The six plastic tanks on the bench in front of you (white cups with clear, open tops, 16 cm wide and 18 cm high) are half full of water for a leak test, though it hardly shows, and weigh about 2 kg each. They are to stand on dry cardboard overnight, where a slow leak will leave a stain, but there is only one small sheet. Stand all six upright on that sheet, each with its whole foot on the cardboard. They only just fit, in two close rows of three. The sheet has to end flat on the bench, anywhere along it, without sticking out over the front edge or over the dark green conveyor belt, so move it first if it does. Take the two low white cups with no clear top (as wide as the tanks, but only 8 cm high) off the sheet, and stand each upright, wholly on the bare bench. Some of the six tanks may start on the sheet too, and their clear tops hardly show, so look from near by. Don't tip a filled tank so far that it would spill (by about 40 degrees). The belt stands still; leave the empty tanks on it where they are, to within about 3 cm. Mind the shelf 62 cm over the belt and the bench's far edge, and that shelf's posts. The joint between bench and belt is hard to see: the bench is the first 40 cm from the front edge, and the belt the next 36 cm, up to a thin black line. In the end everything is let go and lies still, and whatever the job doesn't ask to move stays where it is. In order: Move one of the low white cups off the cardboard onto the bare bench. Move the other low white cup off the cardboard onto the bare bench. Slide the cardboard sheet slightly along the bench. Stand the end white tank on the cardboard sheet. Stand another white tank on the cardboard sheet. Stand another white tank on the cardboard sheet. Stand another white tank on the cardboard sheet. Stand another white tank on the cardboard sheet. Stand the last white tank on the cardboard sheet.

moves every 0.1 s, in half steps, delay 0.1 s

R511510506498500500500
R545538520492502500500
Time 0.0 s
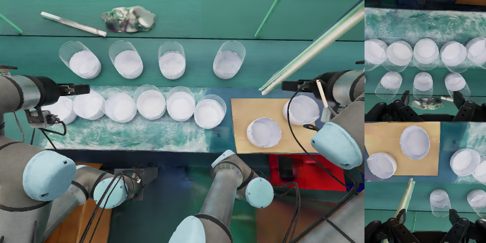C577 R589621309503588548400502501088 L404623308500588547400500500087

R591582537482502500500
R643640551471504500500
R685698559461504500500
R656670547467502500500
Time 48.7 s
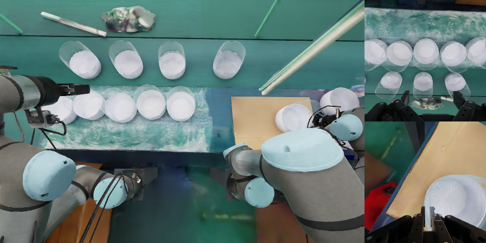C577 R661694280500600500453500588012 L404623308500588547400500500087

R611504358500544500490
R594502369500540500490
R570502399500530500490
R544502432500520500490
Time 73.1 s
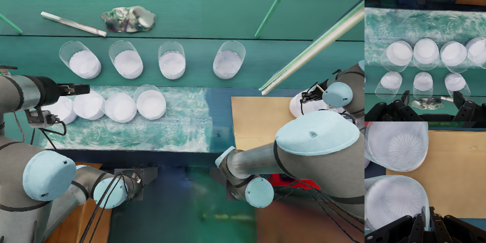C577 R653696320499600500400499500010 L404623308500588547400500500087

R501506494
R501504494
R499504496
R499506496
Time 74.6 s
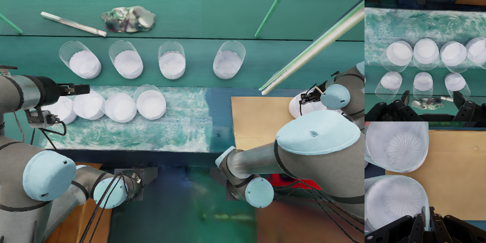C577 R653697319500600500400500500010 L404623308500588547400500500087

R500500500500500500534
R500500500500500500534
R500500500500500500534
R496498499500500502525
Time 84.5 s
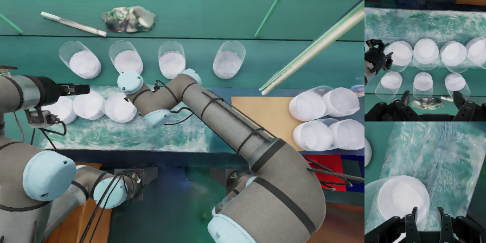C577 R455689306500600500526500403044 L404623308500588547400500500087

R504536497
R504536497
R502534500
R502532500
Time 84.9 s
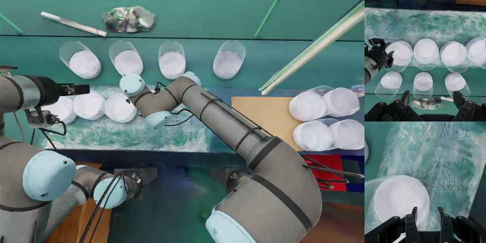C577 R455693306500600500526500403044 L404623308500588547400500500087

R502528500
R502524500
R502522500
R502518500
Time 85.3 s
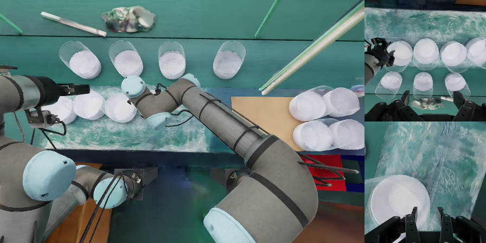C577 R455697306500600500526500403044 L404623308500588547400500500087

R502512500500500500460
R502508498500500500460
R504506497500500500460
R504504497
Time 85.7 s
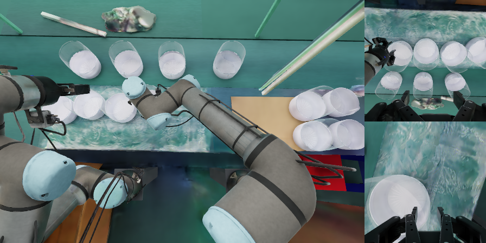C577 R455698306500600500526500403038 L404623308500588547400500500087

R504504497500500500468
R502502500500500500483
R502498500500500500489
R502498500500500500489
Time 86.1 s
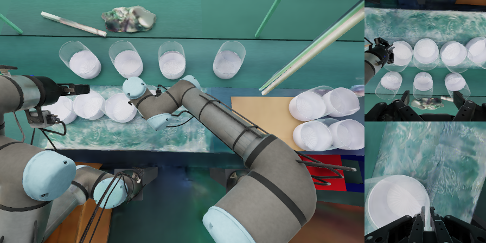C577 R455698306500600500526500403011 L404623308500588547400500500087

R502498500500500500489
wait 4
R502488500
R502476500
R502464500
R501462504
R497464507
R497472507
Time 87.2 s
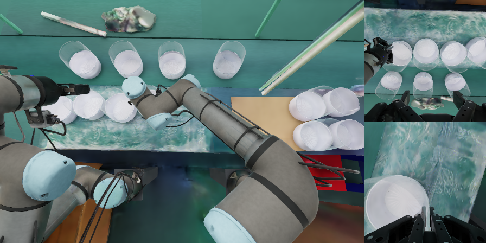C577 R456696305501600499526499403010 L404623308500588547400500500087

R497480507
R497484505
R497486505
R499492504
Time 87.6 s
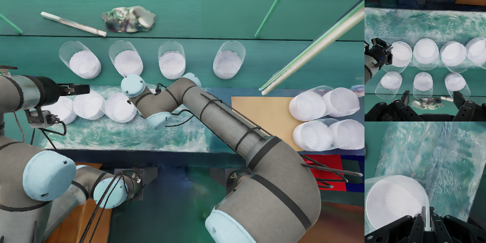C577 R455694305500600499526499403010 L404623308500588547400500500087

R498496502
hold
hold
hold
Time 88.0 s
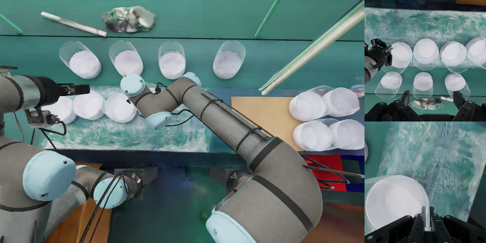C577 R455693306500600500526500403010 L404623308500588547400500500087

hold
R507502505
R530498518500508500491
R567494542500520500491
R615488565500534500491
R664482586500550500491
R713476598500564500491
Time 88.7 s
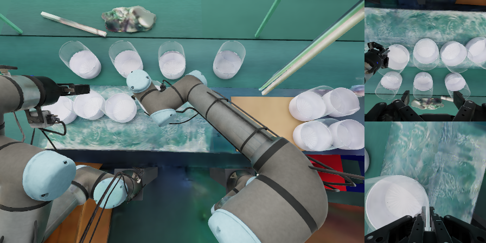C577 R464692312500600500516500401010 L404623308500588547400500500087

R759474602500576500491
R711480577498562498491
R739482565498570498491
R765482550498580500491
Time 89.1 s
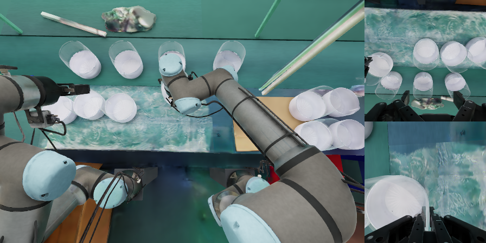C577 R489689322500600501491501400010 L404623308500588547400500500087

R717488535498564500491
R751488520498576500491
R775492499498586500491
R722494491500570500491
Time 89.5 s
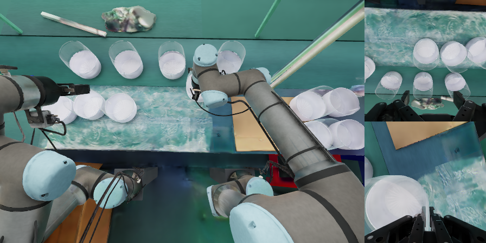C577 R521687328500600500459500409009 L404623308500588547400500500087

R749496469500582500491
R760500444500590500491
R708502449498574500491
R722508426498584500491
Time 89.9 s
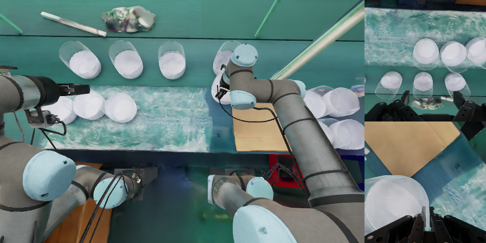C577 R552686325500600501430501429009 L404623308500588547400500500087

R721512401498590500491
R729518377498600500491
R677516396498580500491
R665520384498582500491
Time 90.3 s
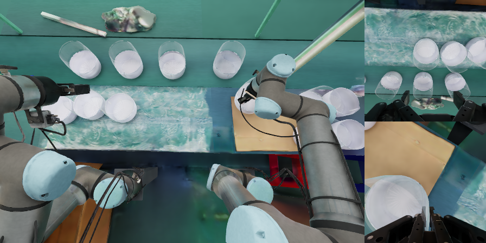C577 R579687314500600500409500459009 L404623308500588547400500500087

R649524377500582500491
R641530366500584500491
R628532363500584500491
R607534369498578502491
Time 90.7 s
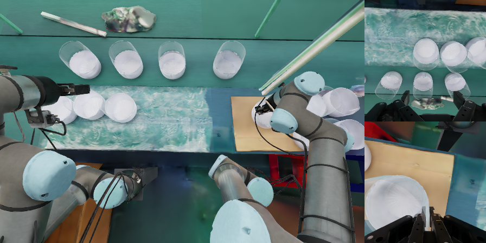C577 R595689302501600500401501487009 L404623308500588547400500500087

R585532383498570502491
R563528404498556502491
R541522429498542502491
R524516455500526502491
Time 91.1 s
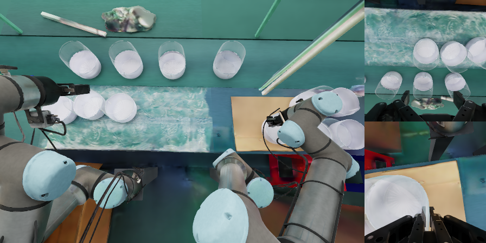C577 R606693288500600500401500517009 L404623308500588547400500500087

R511510473500516502491
R503506485500508500491
R500504492
R497504496
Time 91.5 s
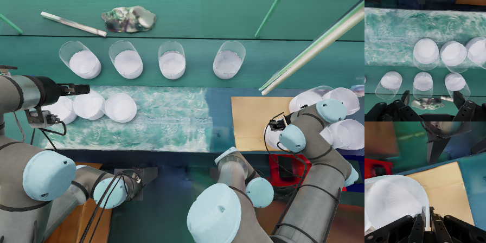C577 R609694283500600501403500526009 L404623308500588547400500500087

R497504496
R500504498
hold
hold
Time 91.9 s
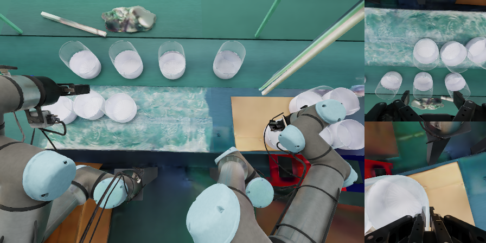C577 R609694283500600500403500526009 L404623308500588547400500500087

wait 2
R504500499
R508500498
R512500498
R512500498
R512502498
R510504498
R510504498
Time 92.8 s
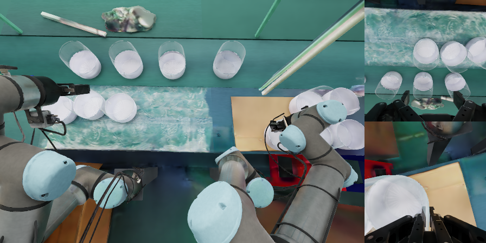C577 R610695283500600500403500526009 L404623308500588547400500500087

R508506498
R506506499
R506506499
R506506499
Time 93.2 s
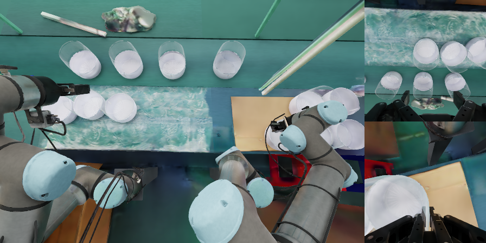C577 R611695282500600500403500526009 L404623308500588547400500500087

R506506499
R506506499
R504504499
R504504499
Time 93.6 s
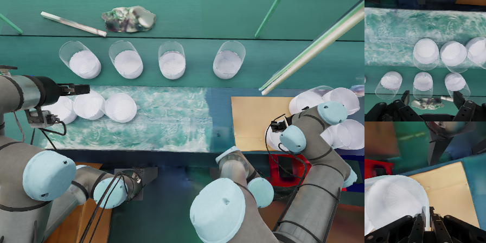C577 R612696282500600500403500526009 L404623308500588547400500500087

R502506500
R502506500
R500508500
R500508500
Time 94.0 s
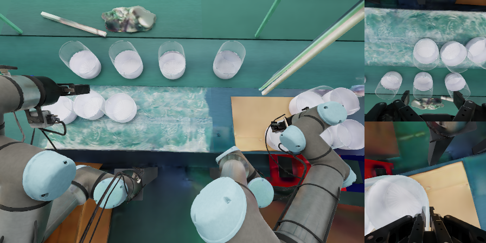C577 R612697282500600500403500526009 L404623308500588547400500500087

R500506500
hold
hold
hold
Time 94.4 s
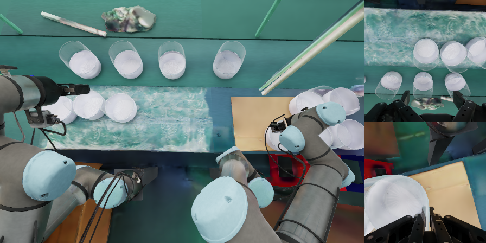C577 R612698282500600500403500526009 L404623308500588547400500500087

hold
R500500500500500500535
R500500500500500502535
R500498500500500502535
R500498500500500502535
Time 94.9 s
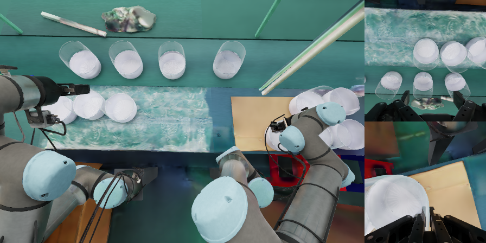C577 R612697282501600500403501526018 L404623308500588547400500500087

R496496501498500502526
R496496501498500502511
R498484500
R498474500
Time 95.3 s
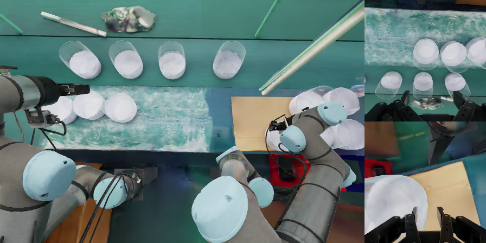C577 R612697282500600500403500526044 L404623308500588547400500500087

R498464500
R498456500
R498458498
R498456498
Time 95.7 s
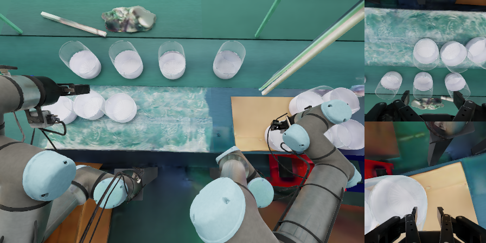C577 R612693282500600500403500526044 L404623308500588547400500500087

R498454498
R498452498
R498452500
R498456500
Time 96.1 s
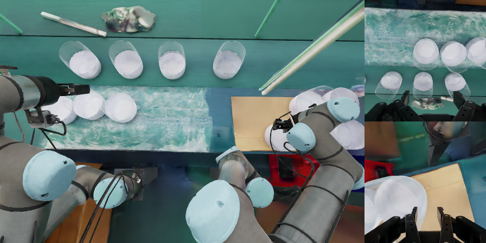C577 R612687282500600500403500526044 L404623308500588547400500500087

R498456500
R498454500
R498452498
R498452498
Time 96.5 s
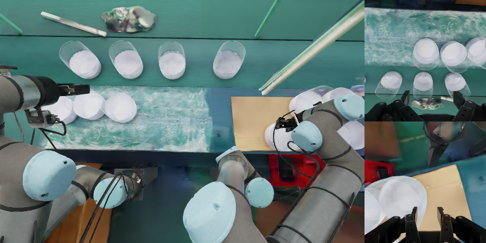C577 R612682282500600500403500526044 L404623308500588547400500500087

R498456498
R498468498
R498480498
R498488500
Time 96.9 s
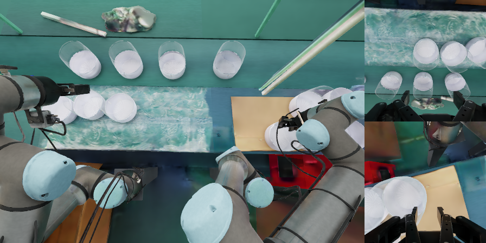C577 R612677282500600500403500526044 L404623308500588547400500500087

R498494500
hold
hold
hold
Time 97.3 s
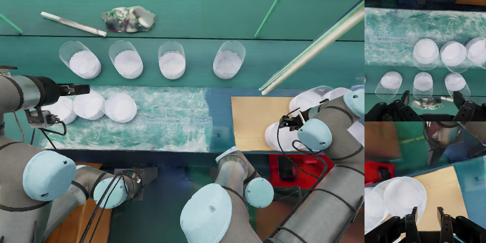C577 R612676282500600500403500526044 L404623308500588547400500500087

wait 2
L493502505498498500500
L475510519495494503500
L444522538489488504500
L404538560481480506500
L357560579473472505500
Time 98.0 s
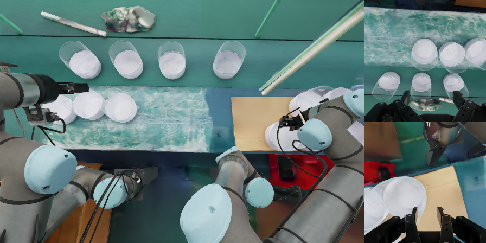C577 R612676282500600500403500526044 L400625310497590544400498497087

L305586587466464505500
L254614585460458502500
L296596563469466500500
L262618545467464496500
